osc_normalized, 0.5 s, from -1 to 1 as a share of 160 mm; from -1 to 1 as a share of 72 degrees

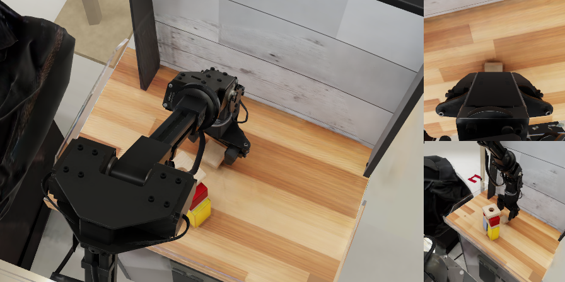R 320 3 50, -1 0 -100, -21 -98 0, 50. Camera 2 -121 908, 35 14 -93, 37 -93 0

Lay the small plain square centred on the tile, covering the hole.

[0.005, 0.000, -0.019, 0.000, 0.000, 0.000, -0.73]
